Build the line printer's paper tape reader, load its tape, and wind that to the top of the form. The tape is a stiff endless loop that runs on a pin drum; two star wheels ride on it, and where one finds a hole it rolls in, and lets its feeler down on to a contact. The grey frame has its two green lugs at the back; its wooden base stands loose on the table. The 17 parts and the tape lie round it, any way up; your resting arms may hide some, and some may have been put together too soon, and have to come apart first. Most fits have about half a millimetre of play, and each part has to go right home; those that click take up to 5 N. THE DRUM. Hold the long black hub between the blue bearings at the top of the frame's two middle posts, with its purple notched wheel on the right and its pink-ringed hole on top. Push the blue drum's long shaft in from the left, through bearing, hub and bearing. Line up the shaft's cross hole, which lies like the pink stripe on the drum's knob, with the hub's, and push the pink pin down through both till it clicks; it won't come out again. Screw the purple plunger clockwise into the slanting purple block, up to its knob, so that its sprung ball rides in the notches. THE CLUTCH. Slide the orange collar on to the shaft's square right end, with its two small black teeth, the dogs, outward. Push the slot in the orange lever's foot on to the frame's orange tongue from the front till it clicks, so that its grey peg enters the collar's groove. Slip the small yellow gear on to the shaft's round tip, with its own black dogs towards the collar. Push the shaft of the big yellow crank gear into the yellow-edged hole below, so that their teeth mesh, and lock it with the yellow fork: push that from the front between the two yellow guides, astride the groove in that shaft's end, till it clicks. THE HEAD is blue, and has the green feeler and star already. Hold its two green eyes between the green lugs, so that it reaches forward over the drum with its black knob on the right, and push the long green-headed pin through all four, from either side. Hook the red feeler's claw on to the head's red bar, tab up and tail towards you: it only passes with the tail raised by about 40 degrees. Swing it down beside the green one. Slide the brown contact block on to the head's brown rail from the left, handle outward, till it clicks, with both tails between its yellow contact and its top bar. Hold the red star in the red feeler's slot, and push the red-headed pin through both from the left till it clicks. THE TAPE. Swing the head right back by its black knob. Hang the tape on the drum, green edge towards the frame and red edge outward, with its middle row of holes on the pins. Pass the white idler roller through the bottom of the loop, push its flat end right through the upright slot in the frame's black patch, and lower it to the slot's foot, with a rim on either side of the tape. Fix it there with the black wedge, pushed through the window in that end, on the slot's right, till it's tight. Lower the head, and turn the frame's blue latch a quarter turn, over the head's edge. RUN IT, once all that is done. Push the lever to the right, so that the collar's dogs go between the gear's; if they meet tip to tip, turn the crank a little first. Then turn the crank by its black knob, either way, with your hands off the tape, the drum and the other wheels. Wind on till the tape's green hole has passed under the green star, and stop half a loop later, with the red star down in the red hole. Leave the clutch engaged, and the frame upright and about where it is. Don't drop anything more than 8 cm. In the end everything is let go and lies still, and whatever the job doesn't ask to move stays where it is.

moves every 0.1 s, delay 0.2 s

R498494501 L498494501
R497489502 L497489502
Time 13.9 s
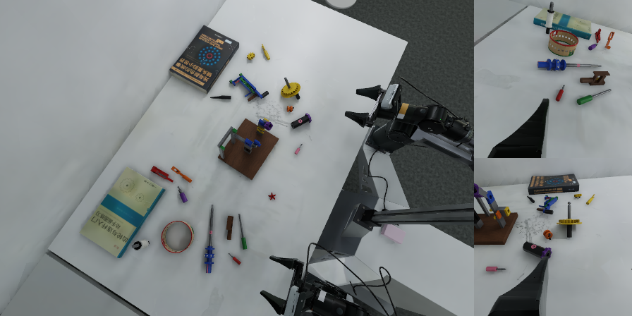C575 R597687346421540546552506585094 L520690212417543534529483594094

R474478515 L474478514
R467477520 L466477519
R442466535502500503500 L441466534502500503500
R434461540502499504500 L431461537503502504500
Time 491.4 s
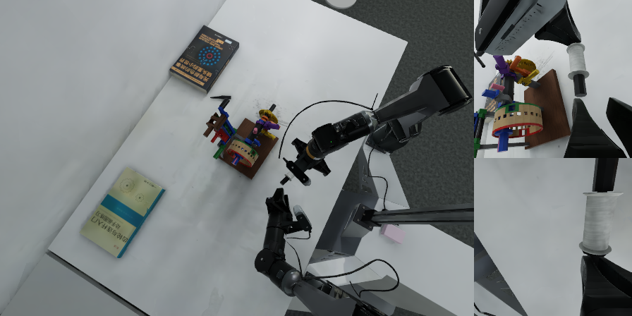C575 R555699294499600500434499575008 L537695272526545585549570448030

L500504511
L501503509
L501503509
L501503509
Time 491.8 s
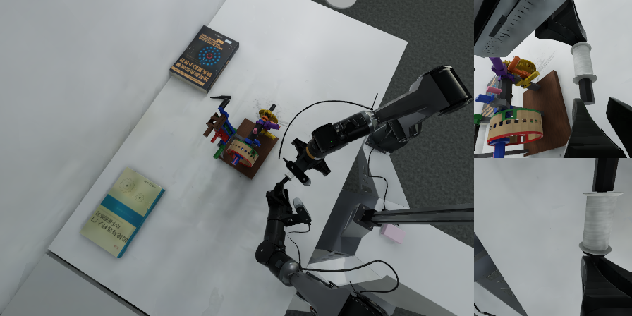C575 R555699294499600500434499575008 L537697277526546585549570448030

L501502507
L501502506
L501502507
L500501506
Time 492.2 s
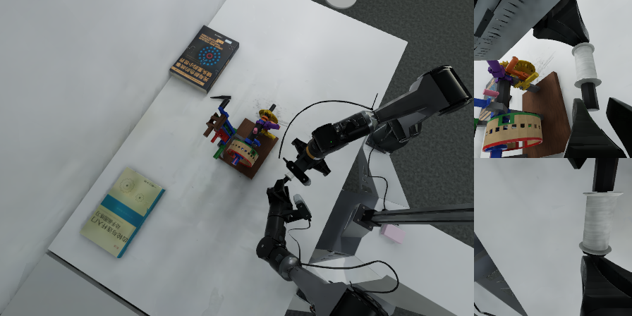C575 R555699294499600500434499575008 L538698279526546585549570448030

L499500503
hold
L499499501501502502477
L499499501501501502477
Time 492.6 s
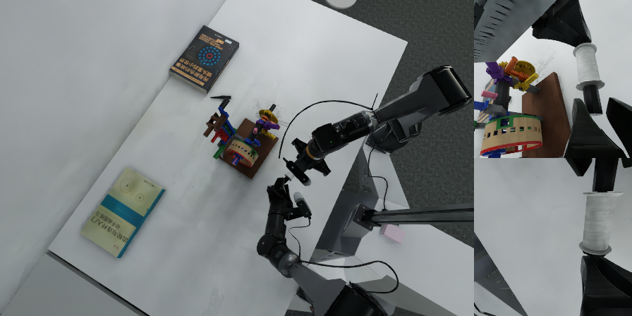C575 R555699294499600500434499575008 L538698280526546585549570448025

L500499501501501501488
L500499500501501501493
L500499500500501501493
L500499500500501501493
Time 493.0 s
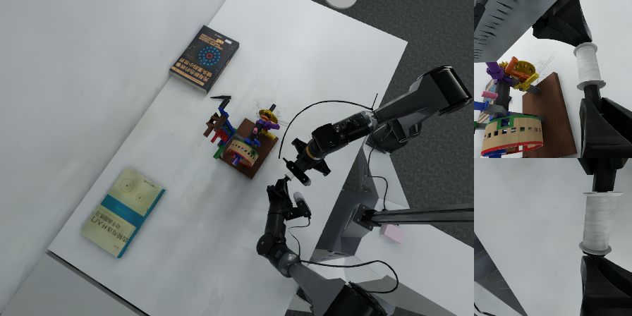C575 R555699295499600500434499575008 L538698280526546585549570447014

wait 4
R500500500500500500514
R500500500500500500512
R500500500500500500509
hold
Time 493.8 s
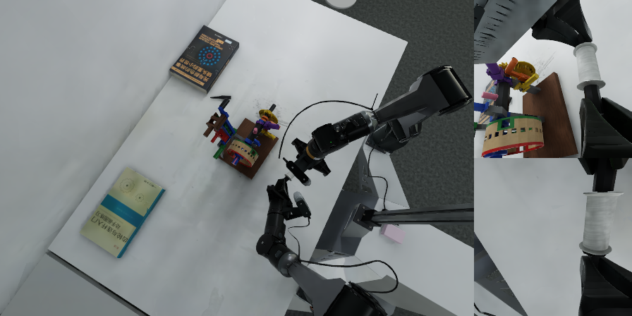C575 R555699295499600500434499575019 L538698280526546585547571447014

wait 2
R500496500
R500492500
R500486500
R499480499
R499476499
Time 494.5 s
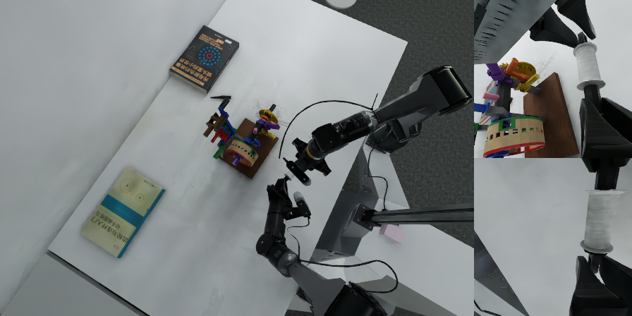C575 R556697295500600501434500575019 L538698280526546585547571447014

R500473500
R500479500
R500486499
R499492499
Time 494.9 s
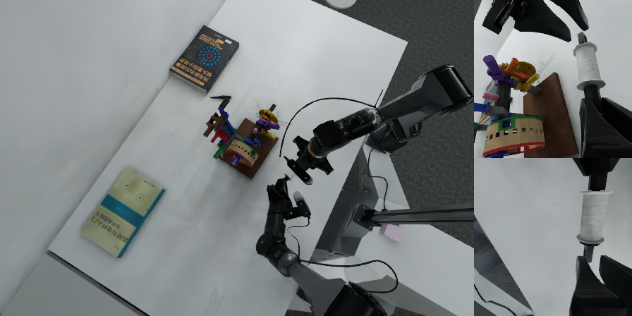C575 R556692295501600501434500575019 L538698280526546585547570447014

R498493499
R498493499
R498493499
R499495499
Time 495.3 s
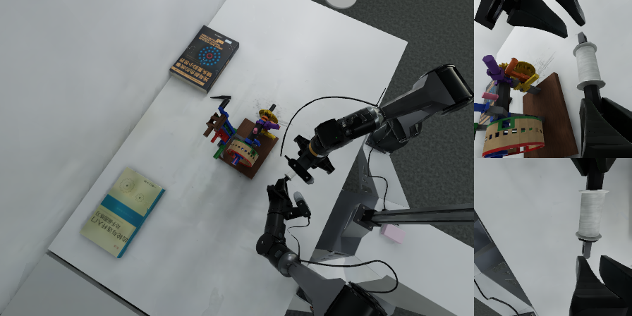C575 R556691295500600501434500575019 L538698280526546585548570447014

R499497500
R500498500
hold
hold
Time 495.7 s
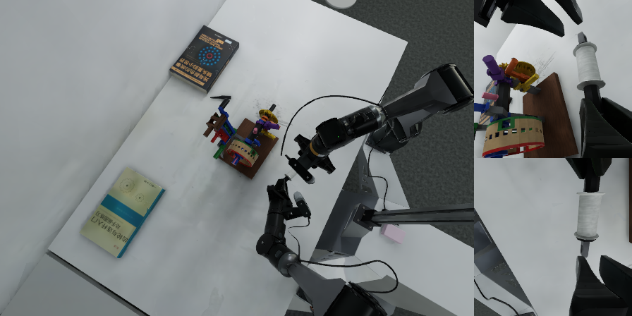C575 R555690295499600500433499575019 L538698280526546585548570447014

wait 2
R502499506496503500500 L493500494
R504498513492506499500 L486500489500498500490
R508497522487511499500 L474500482500497500490
R511497527482514499500 L466500479500497500490
R512494530478518502500 L453500478501496499490
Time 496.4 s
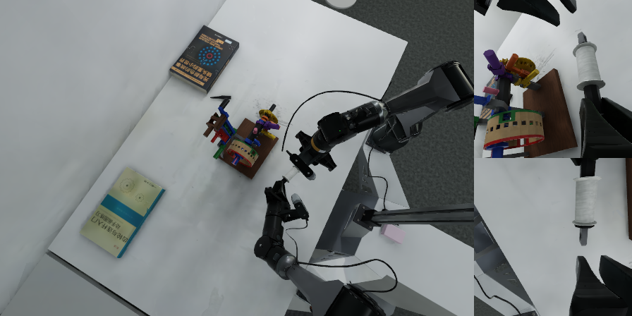C575 R557688298500600495438504578019 L534698277524546585549570448014

R511492531475521505500 L443502479501495499490
R508488532474525510500 L436503485502492499490
R506486533474527514500 L433502491503490498490
R503483535477529518500 L439503497504491498490
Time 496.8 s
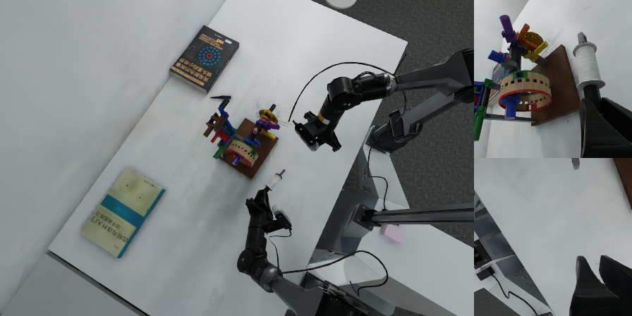C575 R562685310493595471457524587019 L516699270518546587552571452014

R501482536479530521500 L445503500503492498490
R500481539483531523500 L451506503502494499490
R499481542486532524500 L453508506501495499490
R500482545491533524500 L460514511500497499490
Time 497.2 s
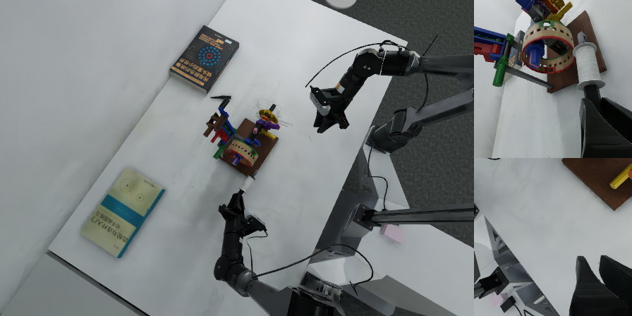C575 R564679323458580457484540590019 L495700270508543590558571460014

R502483547493534523500 L467518515498498499490
R505486545496531520500 L480517517497498500490
R506488543498529518500 L489515517497498500490
R507490536500524515500 L495510512
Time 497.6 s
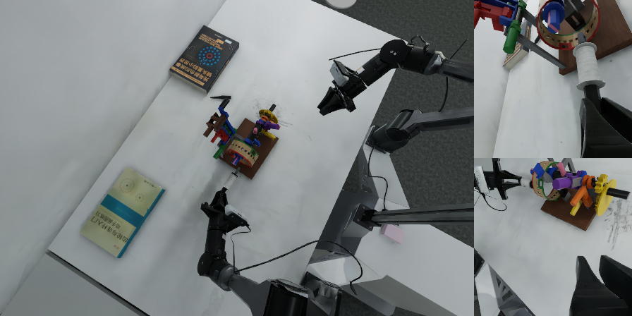C575 R566673335430565469503545589019 L486704273506544590559571461014

R507493532501521512500 L496505508
R505496521501514508500 L495503504
R502499513500508504500 L495502503
R500500507500504502500 L496502503
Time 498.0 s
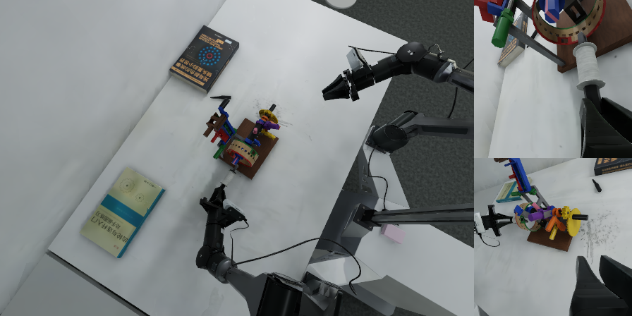C575 R568670345417554488517546587019 L486706275507545589559570460014

R500501505 L496502503
R500502504 L497502503
R500502504 L498501502
R500502503
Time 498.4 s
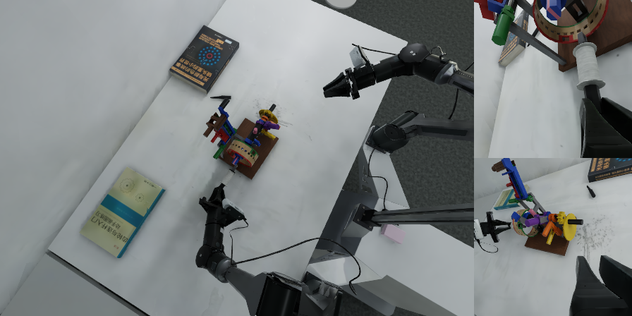C575 R568670346416553489518546587019 L485707276506545589560570461014

R500501502
hold
hold
hold
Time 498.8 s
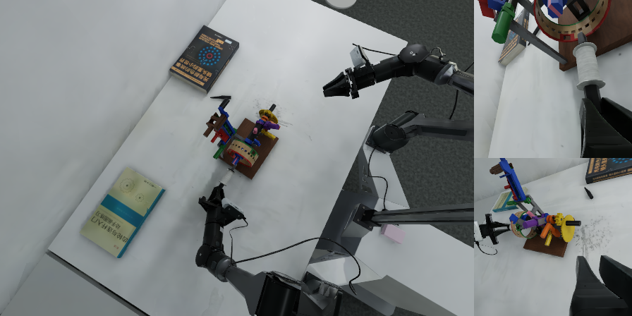C575 R568670347416553491519546587019 L485707276505545589560570461014

L504500506
L508500511
L512500516
L513500517
L514499516
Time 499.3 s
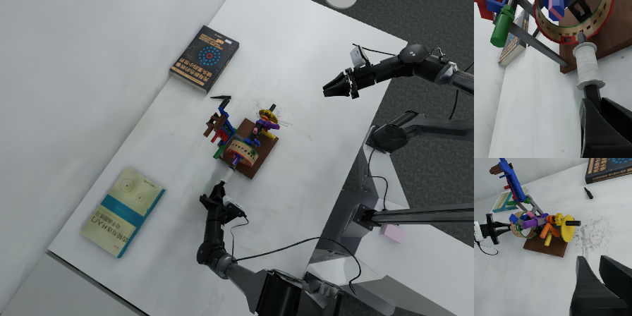C575 R568670347416553491519546587019 L487707280506545589560570461014

L513498515
L510498510
L508497508
L507497507
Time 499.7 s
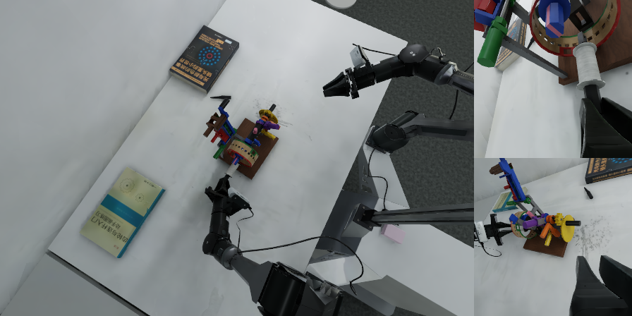C575 R568670347416553491519546587019 L490708285506546589561569460015

L507497507
L507497507
L505497504
L505496504
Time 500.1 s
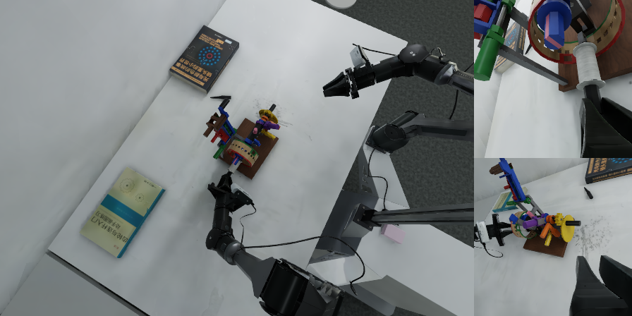C575 R568670347416553491519546587019 L492708288506546589561569460015

L505496504
L505497503
L504497501
L502497500
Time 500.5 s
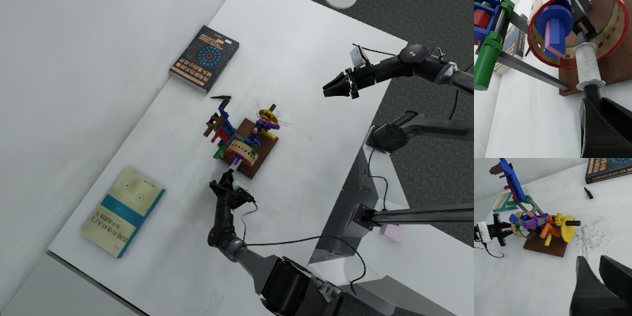C575 R568670347416553491519546587019 L493708289506546589560569460015

L502497499
L502497499
L502497499
L501497499
L501498499
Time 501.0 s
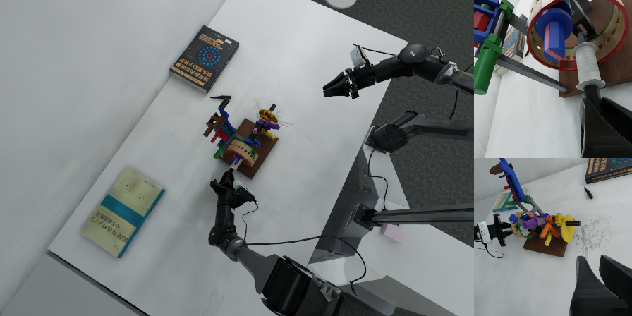C575 R568670347416553491519546587019 L493707289505546589560570460015

hold
hold
hold
hold
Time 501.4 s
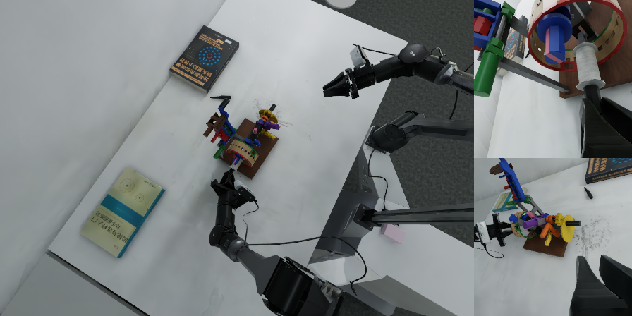C575 R568670347416553491519546587019 L494707289505546589560570460015

L500499501
L501499501500500501490
L502499502
L503500503
L502500503
L502500503
L503500505
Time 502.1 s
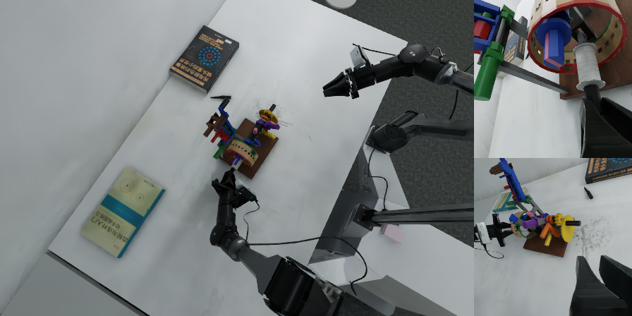C575 R568670347416553491519546587019 L494707290505546589559570460015

L504500506
L504500507
L505500508
L504500507
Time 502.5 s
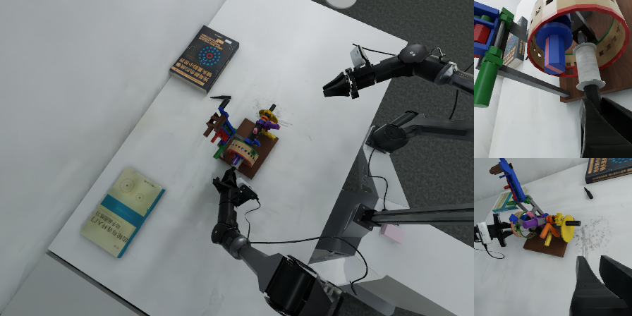C575 R568670347416553491519546587019 L496707291505546589559570460015

L505500507
L505500507
L504500506
L503500504
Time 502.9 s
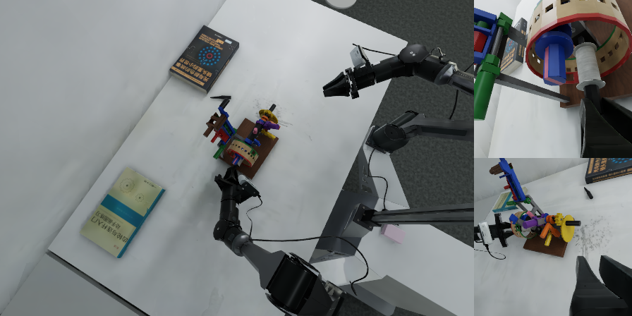C575 R568670347416553491519546587019 L497707294505546589559570460015

L502500503
L502500504
L503500504
L503500504
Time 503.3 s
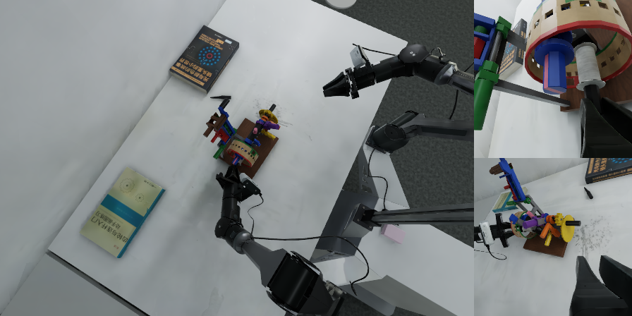C575 R568670347416553491519546587019 L498707294505546589559570460015

L503500504
L503500504
L503500504
L502500503
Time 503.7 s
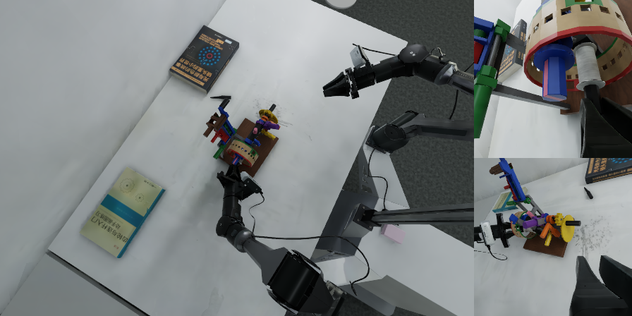C575 R568670347416553491519546587019 L498707295505546589559570460015

L503500504
L503499504
L503500503
L503500503
L503500504
L503500504
L500500500
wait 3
L500502501
L500503501
L500504501
L500505501
L500506501
L500507501
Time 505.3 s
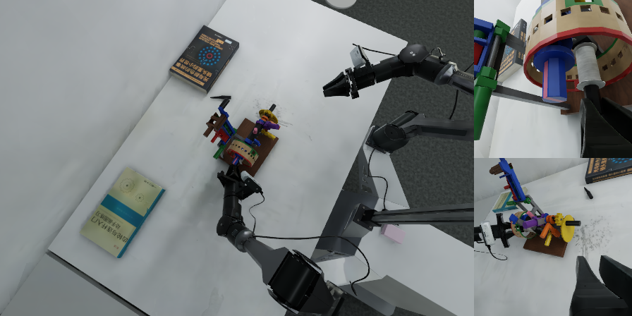C575 R568670347416553491519546587019 L498707295504546589558571460015

L500507501
L500507501
L500506501
L500506501
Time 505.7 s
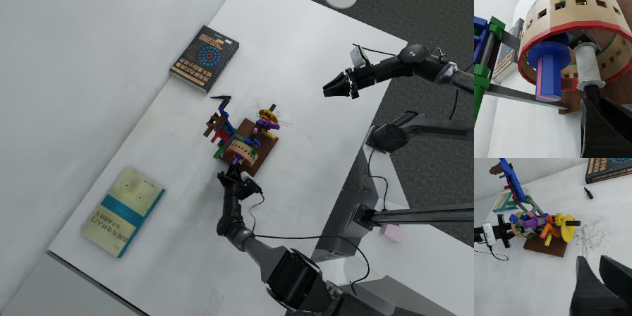C575 R568670347416553491519546587019 L498709296504547588558571460015

L501505500
L501505500
L501505500
L501505500
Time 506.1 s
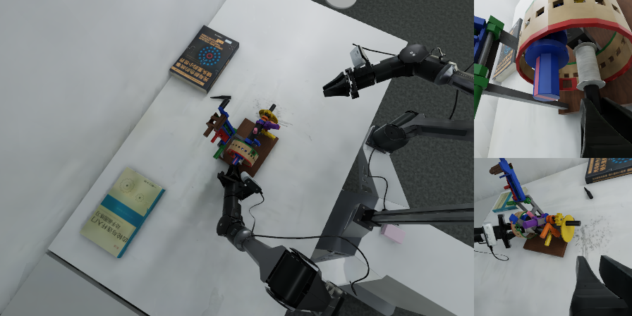C575 R568670347416553491519546587019 L498709296504546589558571460015

L501505500
L501504500
L501504500
L501504500
R501508506500502495500 L501502500
R503515512500503490500 L500499499
R505525525501506483500 L500500499
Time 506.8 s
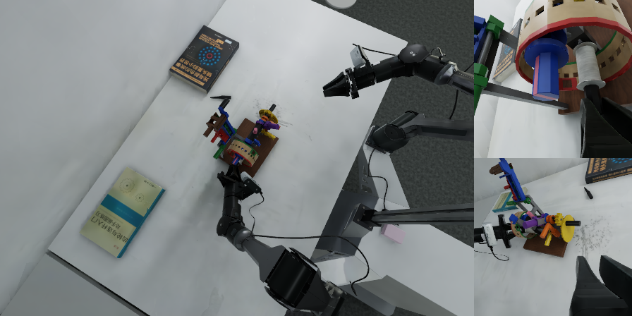C575 R568671347416554491521546586019 L498709296504546589558571461015

R506531534503508479500 L500500500
R505536548507511475500
R505538559511513473500
R499532571517514475500
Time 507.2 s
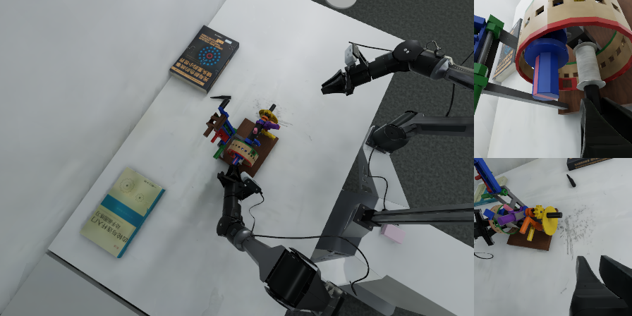C575 R570682358431572500538537584019 L498709296504546589558571461015

R494526578521514477500
R480515579526511484506
R469507578528509490506
R452499568528503498505
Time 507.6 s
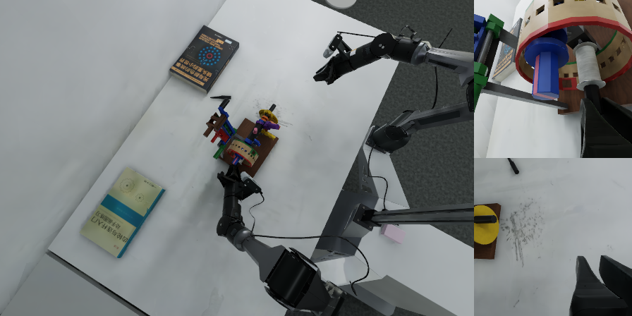C575 R569691379451585521555512582021 L498709296504546589559570461015

R440493560528499504500
R436491542524494508500
R436490528520492510500
R412494504518484514500
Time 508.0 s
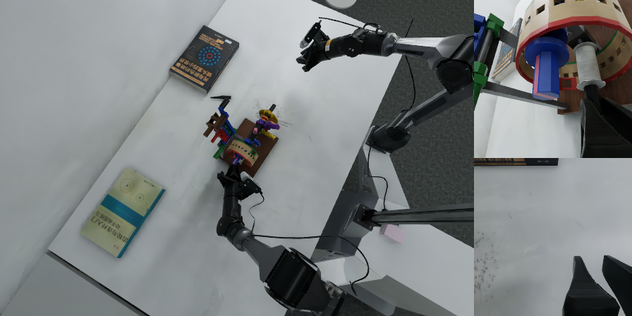C575 R553692399453576545557488581025 L498709296505546589559570461015

R431495497512487511500
R456495494508491508500
R483493498504496504500
R493493502503498502500
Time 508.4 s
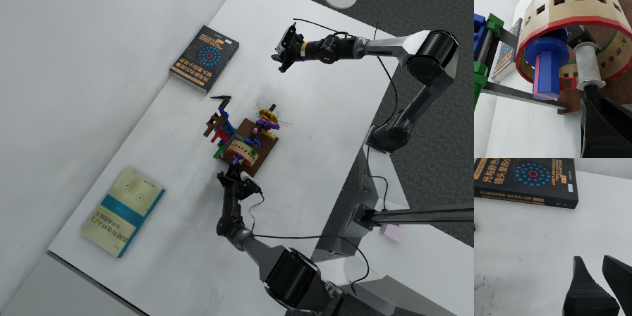C575 R532693399439565546548483586025 L498709296505546589559570460015

R494493502503499502500
R495494501502499502500
R496495501
R497497501
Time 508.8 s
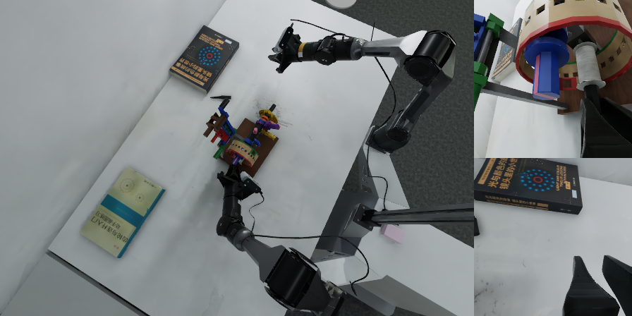C575 R532692399438563547547482586025 L498709296505546589559570460015

R498498501
hold
hold
hold
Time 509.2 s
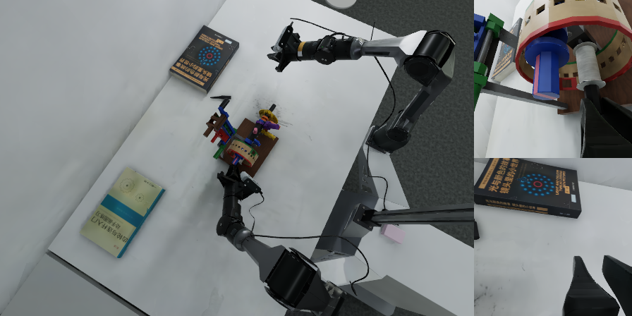C575 R531691400438562547547481586025 L498709296505546589559570460015

R479503494502494504506
R464506486501488506506
R433511473502478511500
R427517458499473511500
R429522446497472510500
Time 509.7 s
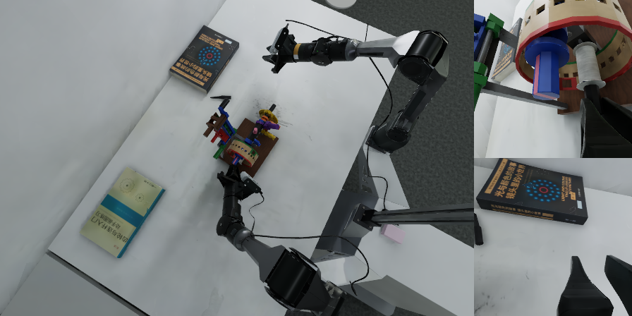C575 R518694396428556540537483591031 L498709296505546589559570460015

R444525442495476506500
R454526445494480504500
R465525453496486502500
R472524461497491501500
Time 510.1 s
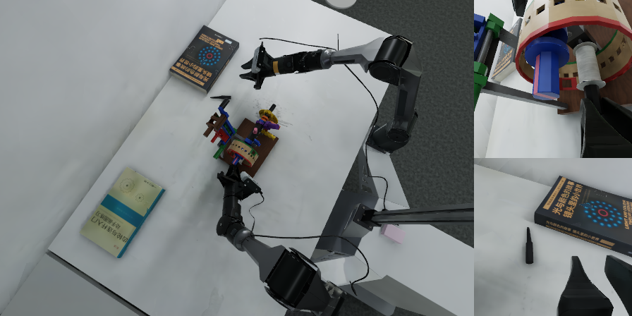C575 R500702381416552518514489598031 L498709296505546589559570460015

R481519472499496501500
R486515481
R492507491
R496502497
